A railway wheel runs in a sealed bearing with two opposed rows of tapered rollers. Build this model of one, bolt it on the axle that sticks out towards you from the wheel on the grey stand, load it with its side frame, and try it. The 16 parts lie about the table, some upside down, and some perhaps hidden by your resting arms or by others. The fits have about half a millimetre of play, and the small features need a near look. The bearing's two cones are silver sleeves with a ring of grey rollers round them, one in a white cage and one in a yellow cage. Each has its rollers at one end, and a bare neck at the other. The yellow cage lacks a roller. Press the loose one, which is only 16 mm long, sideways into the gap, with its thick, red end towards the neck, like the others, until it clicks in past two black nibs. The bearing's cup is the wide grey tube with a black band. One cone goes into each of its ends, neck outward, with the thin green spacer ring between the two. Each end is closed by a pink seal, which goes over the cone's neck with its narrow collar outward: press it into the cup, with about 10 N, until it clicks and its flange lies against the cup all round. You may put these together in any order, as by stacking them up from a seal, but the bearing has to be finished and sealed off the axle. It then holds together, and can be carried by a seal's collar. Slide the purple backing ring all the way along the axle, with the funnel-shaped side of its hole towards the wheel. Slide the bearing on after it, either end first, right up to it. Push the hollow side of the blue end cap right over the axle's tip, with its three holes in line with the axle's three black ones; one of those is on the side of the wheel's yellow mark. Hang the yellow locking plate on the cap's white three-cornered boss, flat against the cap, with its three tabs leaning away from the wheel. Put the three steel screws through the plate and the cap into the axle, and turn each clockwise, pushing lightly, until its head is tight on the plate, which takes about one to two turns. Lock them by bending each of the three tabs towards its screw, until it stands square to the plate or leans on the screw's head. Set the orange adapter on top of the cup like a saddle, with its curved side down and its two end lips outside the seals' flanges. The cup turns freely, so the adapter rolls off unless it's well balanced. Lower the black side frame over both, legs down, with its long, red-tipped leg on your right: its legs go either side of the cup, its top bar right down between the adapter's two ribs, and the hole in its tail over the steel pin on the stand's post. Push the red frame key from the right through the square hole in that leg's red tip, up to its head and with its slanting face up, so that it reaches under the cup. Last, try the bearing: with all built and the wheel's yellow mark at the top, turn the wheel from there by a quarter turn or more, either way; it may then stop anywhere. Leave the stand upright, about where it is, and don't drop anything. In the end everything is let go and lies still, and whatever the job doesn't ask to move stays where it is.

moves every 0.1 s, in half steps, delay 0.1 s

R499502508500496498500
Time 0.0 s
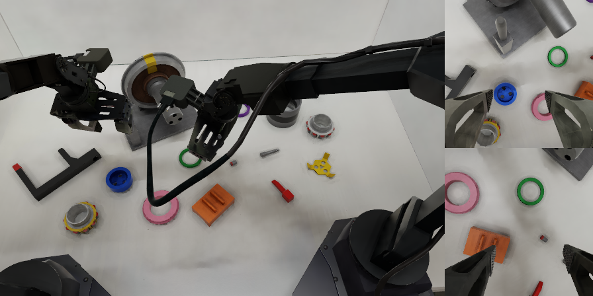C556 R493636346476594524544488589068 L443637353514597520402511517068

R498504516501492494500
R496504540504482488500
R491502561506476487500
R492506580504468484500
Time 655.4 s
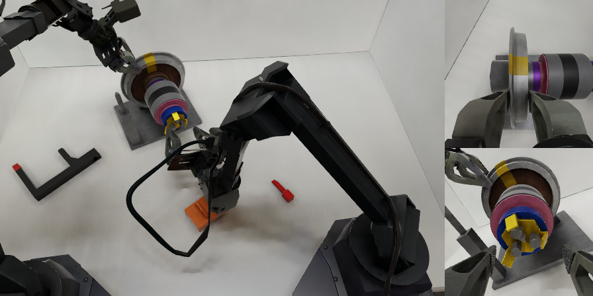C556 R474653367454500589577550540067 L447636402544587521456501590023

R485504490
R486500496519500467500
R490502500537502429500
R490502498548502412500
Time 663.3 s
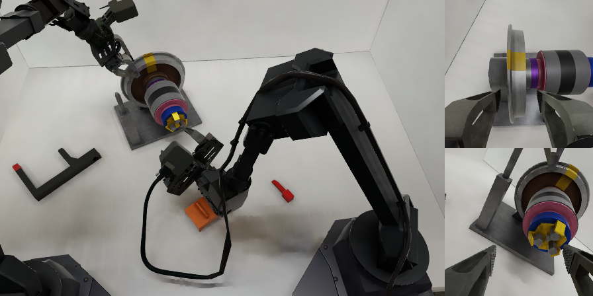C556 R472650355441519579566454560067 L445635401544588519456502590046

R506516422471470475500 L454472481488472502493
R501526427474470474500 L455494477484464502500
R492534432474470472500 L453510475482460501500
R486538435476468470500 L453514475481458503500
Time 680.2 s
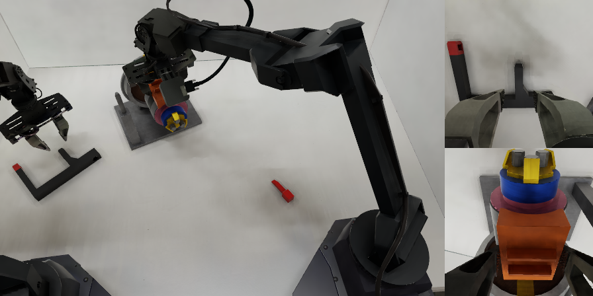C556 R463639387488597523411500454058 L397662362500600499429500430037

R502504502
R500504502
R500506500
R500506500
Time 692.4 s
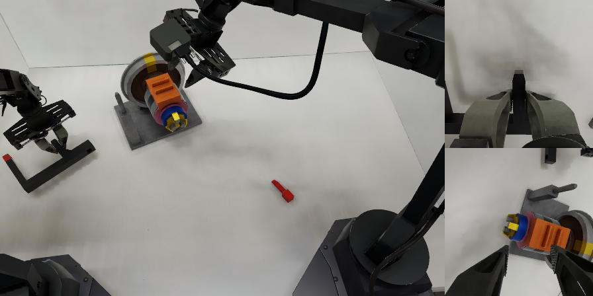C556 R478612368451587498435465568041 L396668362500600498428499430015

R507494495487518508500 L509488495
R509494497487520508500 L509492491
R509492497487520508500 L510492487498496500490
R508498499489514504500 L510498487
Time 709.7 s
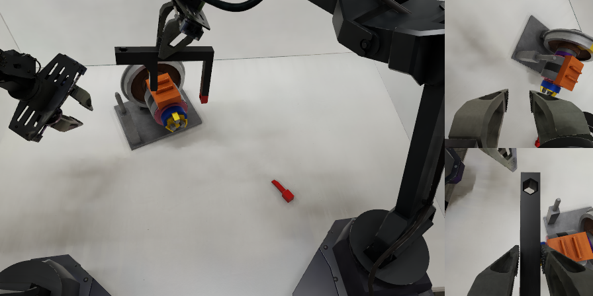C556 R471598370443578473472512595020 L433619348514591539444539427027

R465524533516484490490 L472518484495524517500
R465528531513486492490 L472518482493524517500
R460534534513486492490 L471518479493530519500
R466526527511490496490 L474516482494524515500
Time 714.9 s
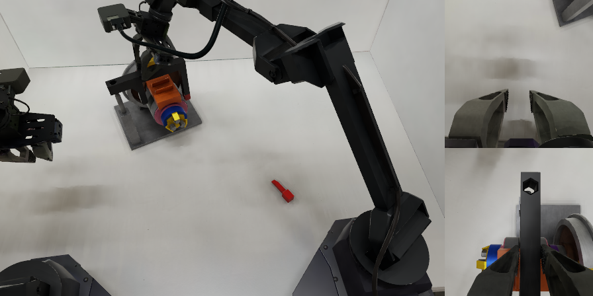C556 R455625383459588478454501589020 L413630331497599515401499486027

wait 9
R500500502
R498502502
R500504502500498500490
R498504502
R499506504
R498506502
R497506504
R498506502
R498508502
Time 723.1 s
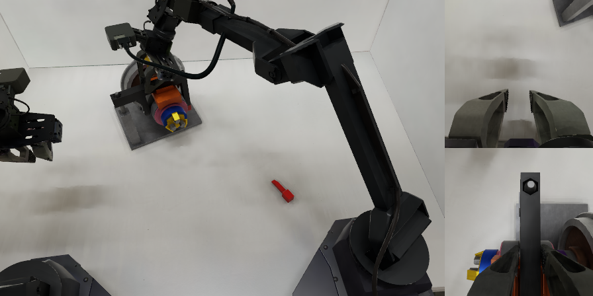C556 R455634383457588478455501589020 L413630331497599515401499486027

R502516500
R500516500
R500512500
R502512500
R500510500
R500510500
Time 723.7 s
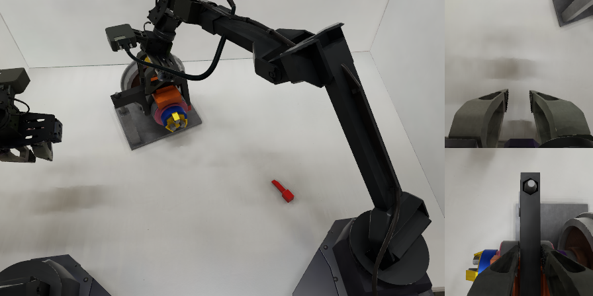C556 R455635383457588478455500589020 L413630331497599515401499486027

R500508500
R500510498
R502508500
R502506500
R500506500
R500506500
R502504500
R500506498
R500506498
R500506498
hold
R500504500
hold
hold
R502506500
R502506500
R498502500
R496500499
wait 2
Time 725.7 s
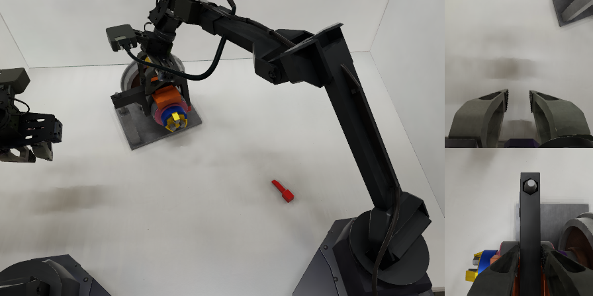C556 R455635383457587477455501589020 L413630331497599515401499486027

R498502500500500498514
R498502500500500500511
R498502500500500500508
R498486502
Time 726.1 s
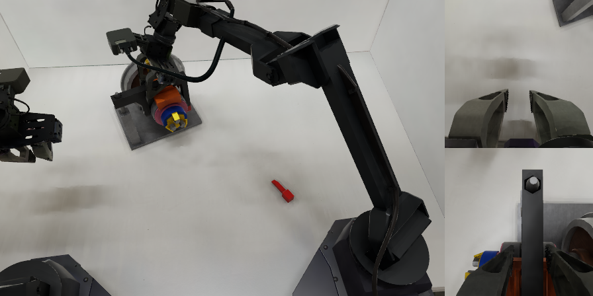C556 R455637382458588476454502589030 L413630331497599515401499486027

R499484504
R499484504
R505462507
R509440509
R514428512
R518422513
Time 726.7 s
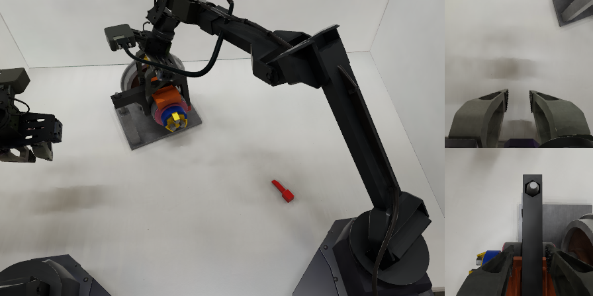C556 R455634382458588475454503589030 L413630331497599515401499486027

R514440512
R512462514
R508476511
R507480509
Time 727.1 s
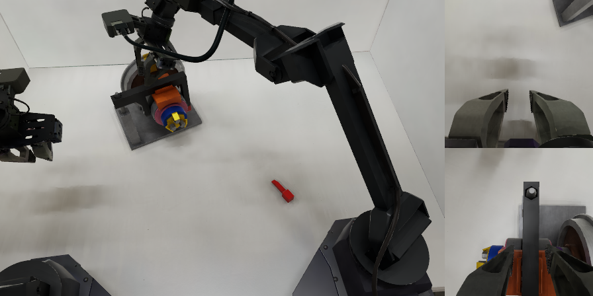C556 R456627382458587475454503589030 L413630331497599515401499486027

R506482511
R507482509
R505482509
R503490505
R502496502
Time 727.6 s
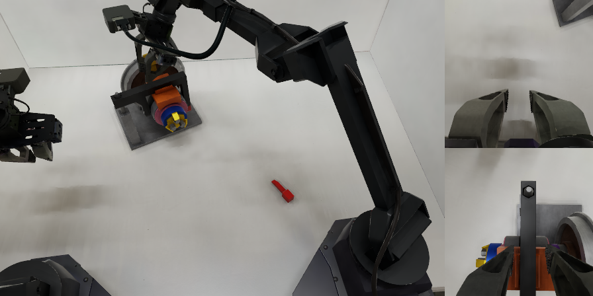C556 R456625384457587477454501589030 L413630331497599515401499486027

hold
hold
hold
R507498497500504498508
R515496496500508498508
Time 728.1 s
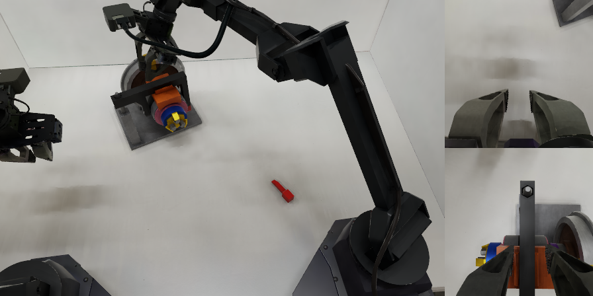C556 R456625384457587477455501589032 L413630331497599515401499486027

R532494489499516496505
R549496483497524491500
R566500476496530489500
R576504469495532491500
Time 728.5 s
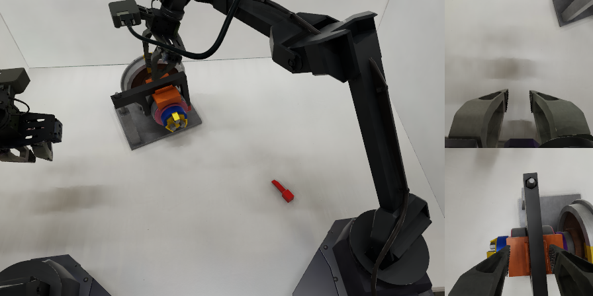C556 R462622382457589482465502594038 L413630331497599515401499486027

R561510473497524493500
R561516471497524491500
R568526464496526489500
R562524467497524491500
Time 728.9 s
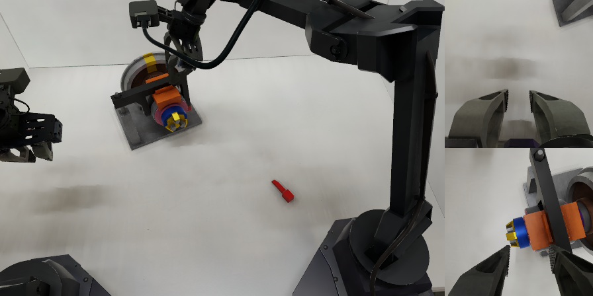C556 R473620377458590489481503598038 L413630331497599515401499486027

R566532468497526491500
R572542468498530490500
R557540474498524490500
R559546475498526490500
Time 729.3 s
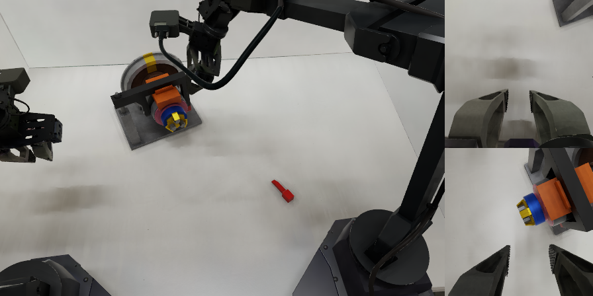C556 R485622371461592498500503600038 L413630331497599515401499486027

R565554469498532490500
R554548478498524490500
R554548476497524491500
R563556469498528490500
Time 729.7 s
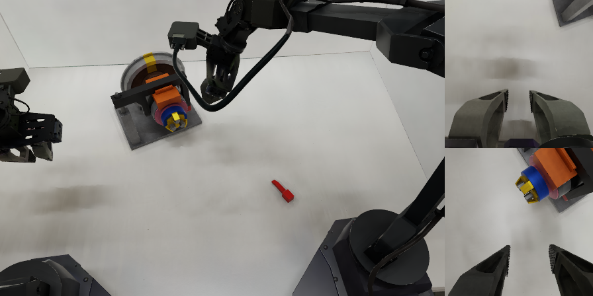C556 R493626368464593504515502599038 L413630331497599515401499486027

R559552471497526491500
R561552469499526492500
R565558461499526492500
R565558461499524492500
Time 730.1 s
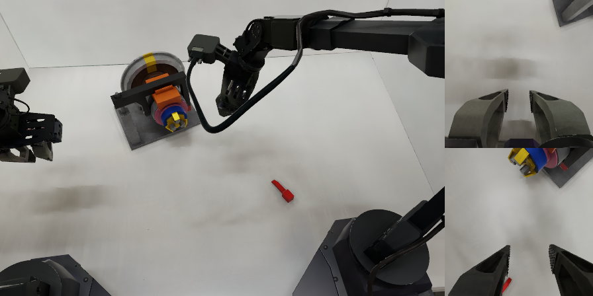C556 R503630363467594512532499595038 L413630331497599515401499486027

R567560458497524491500
R570560454499526494500
R570560450499526494500
R571560448499524494500
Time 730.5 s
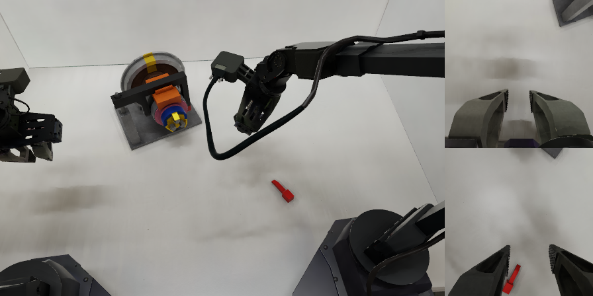C556 R515636356471594521550496587038 L413630331497599515401499486027

R569562446499524496500
R569562444499524496500
R549550459495514495500
R545556458495512495500
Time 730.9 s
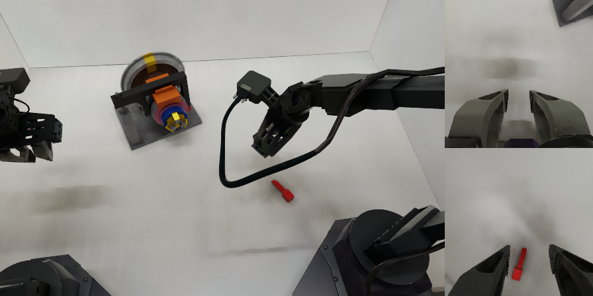C556 R524641349473593527561495579038 L413630331497599515401499486027

R552568453496518497500
R554572450496520497500
R549580455496520499500
R543584460496518501500
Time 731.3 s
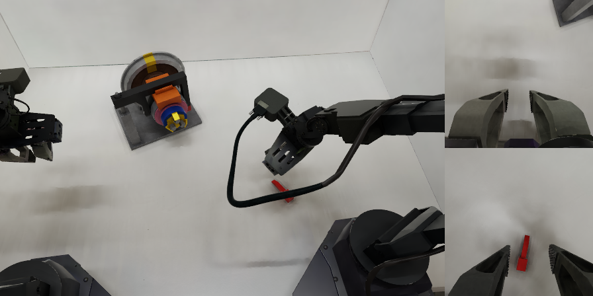C556 R530647343474591532570495571038 L413630331497599515401499486027

R538584461494516499500
R531564468492510497500
R527558468491506495500
R527558468491506495500
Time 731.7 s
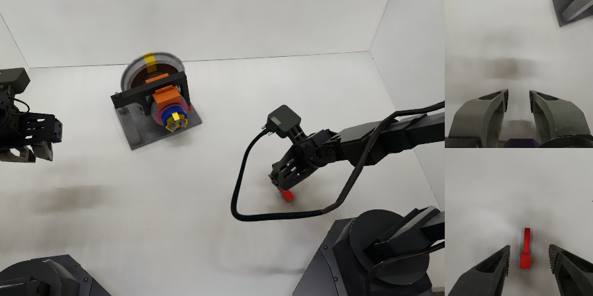C556 R534655341474589536577497564038 L413630331497599515401499486027

R527556468490508497500
R525550467493508495500
R523546469493506495500
R523544469491506495500
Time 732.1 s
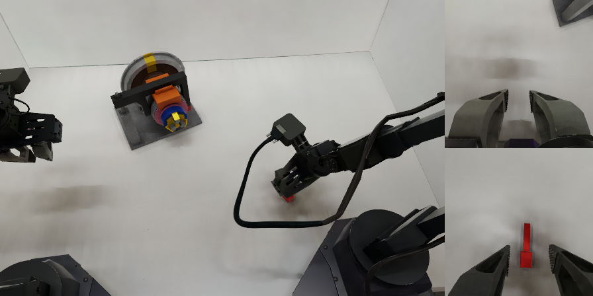C556 R536659339473588538580498560038 L413630331497599515401499486027

R523542467489504494500
R524542465489502494500
R524540465491502495500
R521534469491500493500
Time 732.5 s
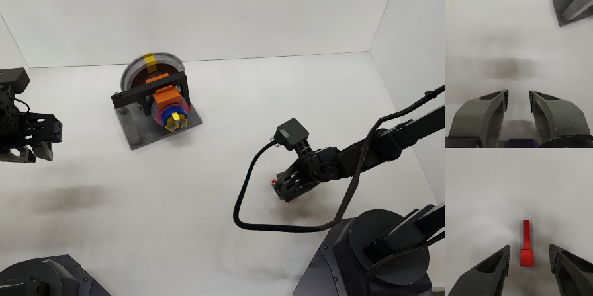C556 R537662338473588539582499557038 L413630331497599515401499486027

R519530470489500492500
R516528472489498492500
R516528472489498492500
R516528472489498492500
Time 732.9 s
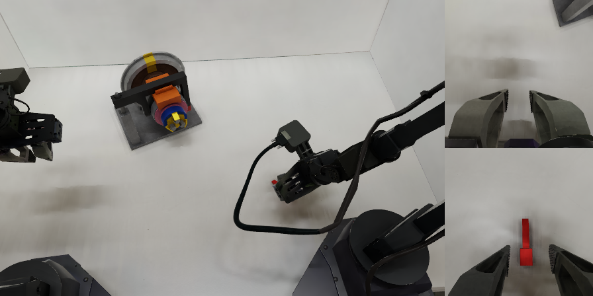C556 R538663338474588540583500556038 L413630331497599515401499486027

R516526472489498492500
R513520480493498495500
R508512487494498497500
R505506493
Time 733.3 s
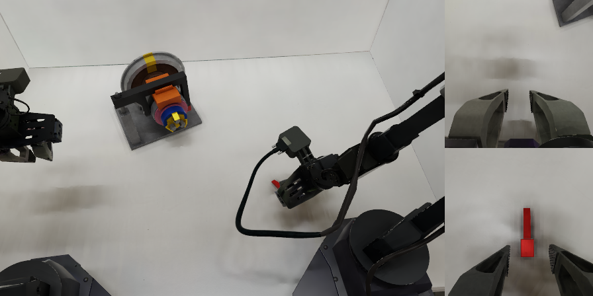C556 R539665335476590536582499557038 L413630331497599515401499486027

R505502495
hold
hold
hold
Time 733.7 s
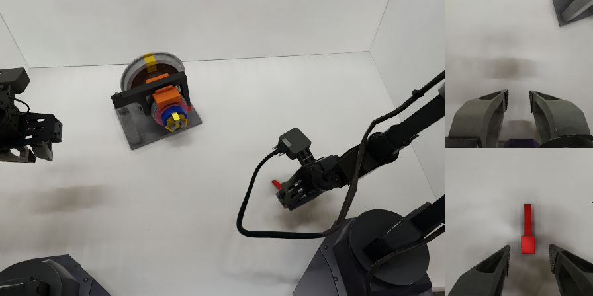C556 R540666334476590535582500557038 L413630331497599515401499486027

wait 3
R500504502
R499510504
R499522504502500500500
R498532502
R498524500
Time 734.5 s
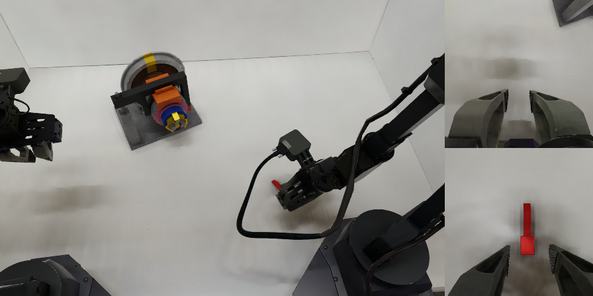C556 R540668335476590536583500556038 L413630331497599515401499486027

R498520500
R498522502
R498522500502498500500
R496516501
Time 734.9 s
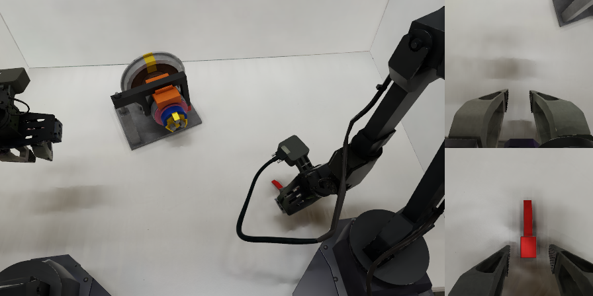C556 R540673334476590536583499556038 L413630331497599515401499486027

R495514503
R495514503
R497516504
R495510505
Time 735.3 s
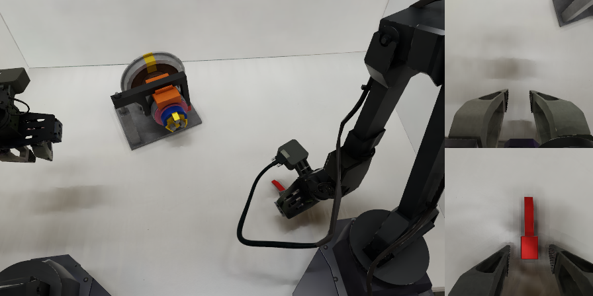C556 R540675334476590536582499557038 L413630331497599515401499486027

R495506507
R495506507
R495504505
R495502507
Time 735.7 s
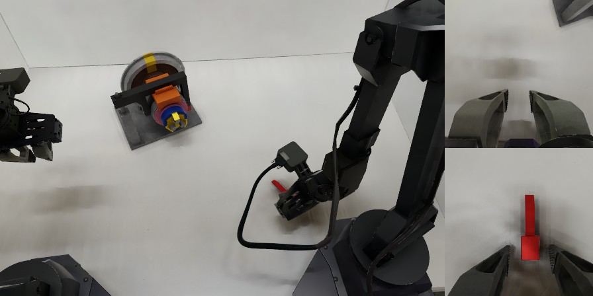C556 R540677334476590536582499557038 L413630331497599515401499486027

R495500507
R493500507
R495500507
R495498507
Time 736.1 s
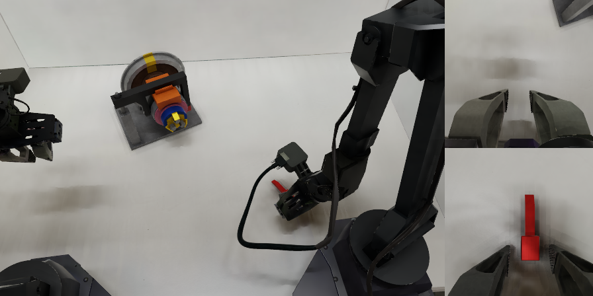C556 R540677334476590536582499557038 L413630331497599515401499486027

R495500503
hold
hold
hold
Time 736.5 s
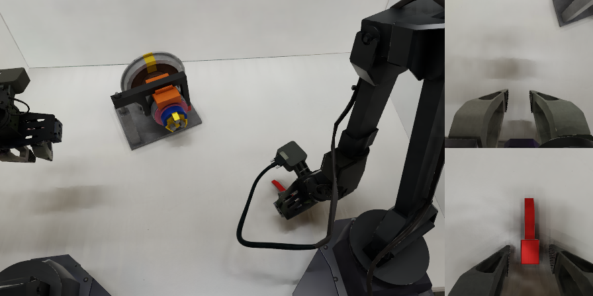C556 R540677335476590536582499557038 L413630331497599515401499486027

hold
R500500500500500502462
R500500500500500502462
R500500500500500500478
R500500500500500500484
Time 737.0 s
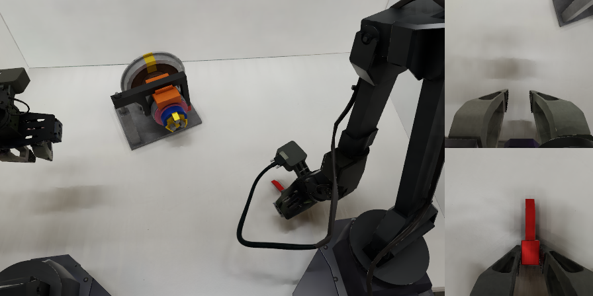C556 R540677335475590536582500557018 L413630331497599515401499486027

R502500498500500500484
R502500500500500500484
R500482500
R497464506
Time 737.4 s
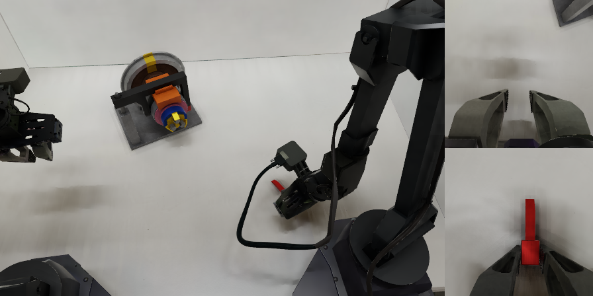C556 R540677335475590536582500557018 L413630331497599515401499486027

R495452505
R495448505
R496466501
R496484499
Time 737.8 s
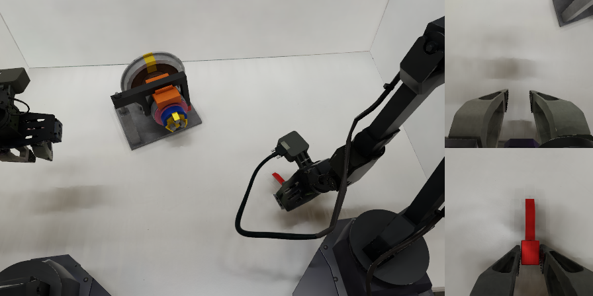C556 R539670336476590537583500556018 L413630331497599515401499486027

R496494499
R496496499
R496496499
R496498499
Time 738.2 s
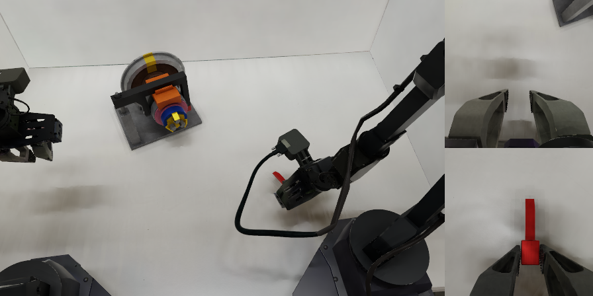C556 R539669336476590536583500556018 L413630331497599515401499486027

R498498500
hold
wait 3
R496502512501496496490
R490504525499492494490
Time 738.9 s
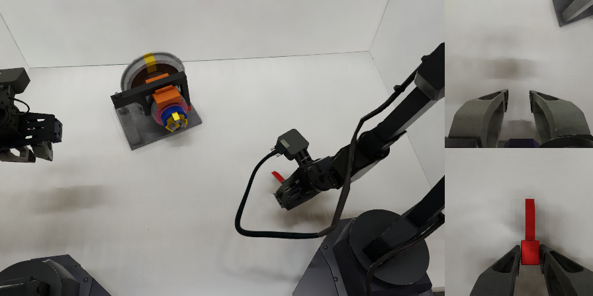C556 R539668336475590536582499557018 L413630331497599515401499486027

R478506551498488490490
R471508570496484485490
R474508567496486487490
R471506568494486489490
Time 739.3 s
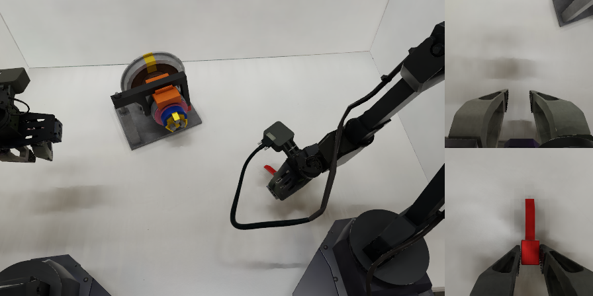C556 R535669343478592533575494566018 L413630331497599515401499486027

R468502576494484489490
R467502582494480487490
R479500558497486491490
R477496557497484493490
